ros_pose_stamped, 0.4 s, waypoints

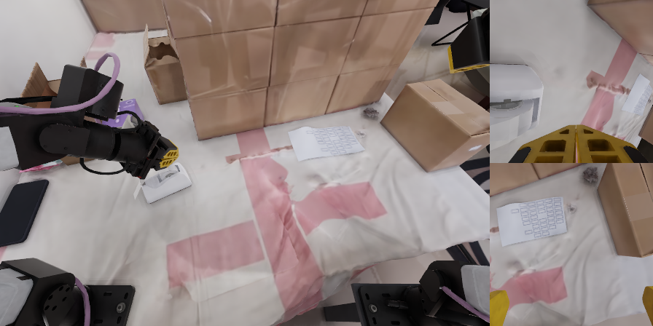R 280 -355 306, 48 0 -88, -1 -100 0, 94. L 278 165 103, 44 -48 -76, 54 -53 65, 0. Camera -16 1 462, 60 0 -80, 0 -100 0
right_pose: {position: {x: 0.2801, y: -0.3549, z: 0.3062}, orientation: {x: -0.969, y: 0.006, z: -0.249, w: 0.001}}
right_gripper: {position: 0.0944}
left_pose: {position: {x: 0.2777, y: 0.1645, z: 0.1026}, orientation: {x: 0.867, y: 0.356, z: 0.122, w: 0.326}}
left_gripper: {position: 0.0000}

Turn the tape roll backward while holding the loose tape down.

left_pose: {position: {x: 0.2616, y: 0.1926, z: 0.0863}, orientation: {x: 0.874, y: 0.350, z: 0.122, w: 0.315}}
